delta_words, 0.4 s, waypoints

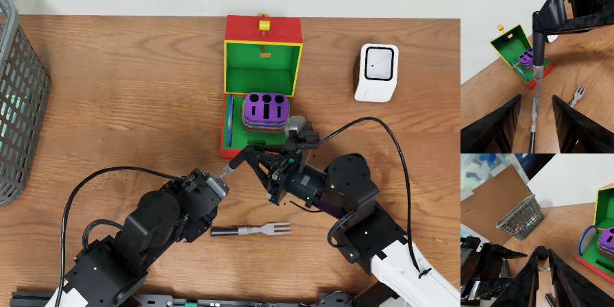R 30 633 236, -83 16 53, 53 52 67, 17. L -46 681 188, 52 53 68, 68 23 -70, 45. Camera 893, -1 94 35, 100 1 0

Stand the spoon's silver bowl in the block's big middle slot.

R left 1 up 2 tipaway 0 close 17 L right 4 down 33 away 7 tipnear 2 ccw 1 tipleft 1 open 1
